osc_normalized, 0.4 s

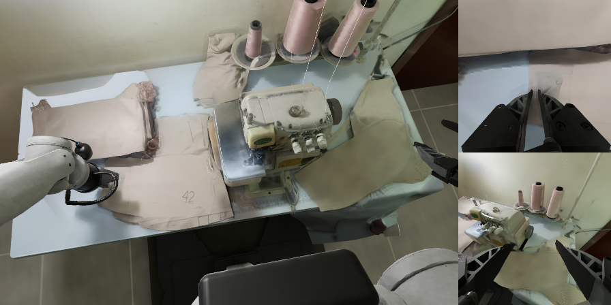R 259 -401 282, 76 30 -57, 38 -92 3, 82. L 341 354 15, 6 -1 -100, -10 -99 0, 15. Camera 116 32 801, 31 -5 -95, -16 -99 0

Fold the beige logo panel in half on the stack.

[0.000, 0.000, 0.000, 0.000, 0.000, 0.000, -1.00, 0.002, 0.001, 0.001, -0.001, 0.006, -0.007, 1.00]
